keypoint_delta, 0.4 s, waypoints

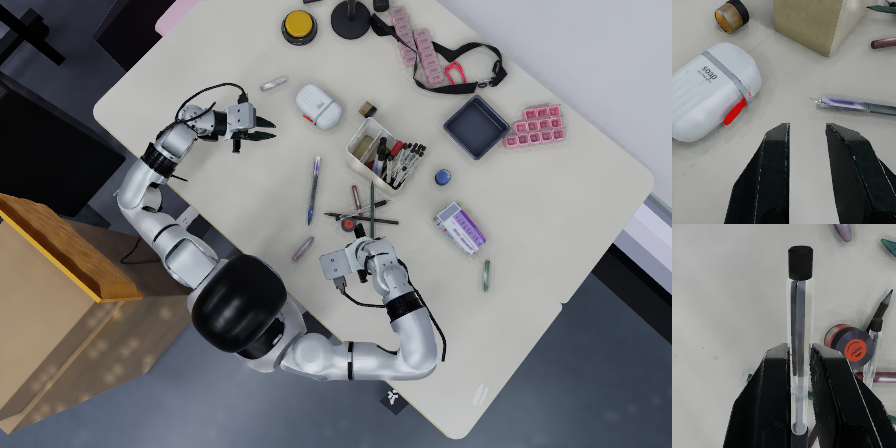R 17 1216 71, -32 94 6, -32 -17 93, 8. L -149 1195 330, 86 51 0, 1 -1 -100, 16. Camera 1328, -1 99 11, 100 1 0

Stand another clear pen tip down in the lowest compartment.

R539459545433461563456460548 L500500500500500505500500496
